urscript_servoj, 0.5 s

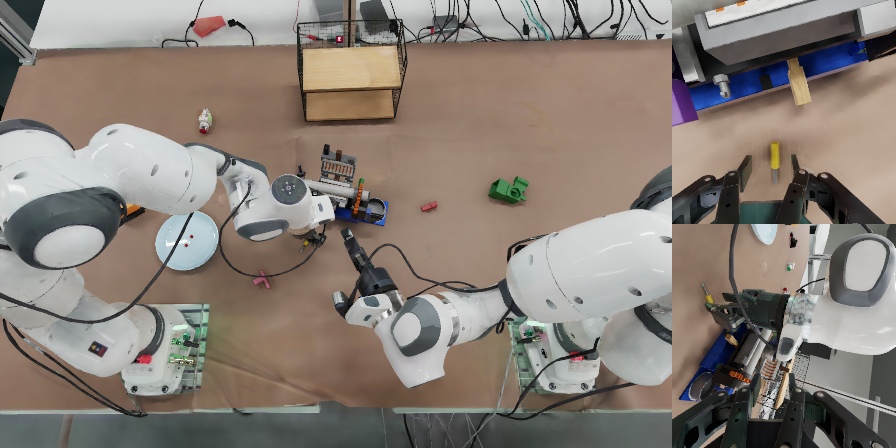R joints 49 13 43 -139 -105 107 45, 201 17 230, 88 40 -26, 15 29 95, 35. L joints -28 20 -24 -143 22 160 -43, 259 140 28, 1 1 -100, -47 -88 -1, 47. Camera -57 34 1055, 33 2 -94, -1 -100 -2
servoj([0.8529, 0.2246, 0.7421, -2.4314, -1.8340, 1.8706, 0.7917]) # right
rq_move(148) # right
servoj([-0.4955, 0.3410, -0.4160, -2.4879, 0.3915, 2.7949, -0.7574]) # left
rq_move(110) # left

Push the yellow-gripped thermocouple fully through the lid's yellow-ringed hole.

servoj([0.8523, 0.2246, 0.7421, -2.4314, -1.8340, 1.8720, 0.7917]) # right
rq_move(149) # right
servoj([-0.5231, 0.4035, -0.3787, -2.4476, 0.4265, 2.8151, -0.7777]) # left
